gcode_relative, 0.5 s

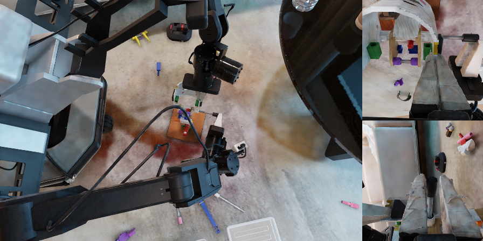R 426 -19 195, 26 95 -17, -3 -17 -99, 13. L 359 24 267, -2 -17 -99, 98 -22 2, 4. Camera 298 -308 987, 0 33 -94, 100 0 0

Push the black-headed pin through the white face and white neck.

T1 G91 G1 X-2.0 Y1.3 Z0.4 A-0.5 B-0.3 C-0.7 S9.2
T2 G91 G1 X0.7 Y0.5 Z0.0 A0.3 B-0.2 C0.0 S0.0
